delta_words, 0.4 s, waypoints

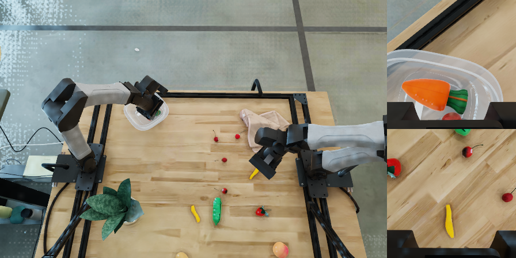R 267 962 297, -32 92 -23, -70 -7 71, 35. L -212 1008 528, 21 94 27, 77 0 -63, 28. Camera 1035, -1 91 42, 100 1 0

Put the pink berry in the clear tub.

R left 1 up 1 tipaway 0 close 1 L right 1 away 1 tipaway 0 open 15
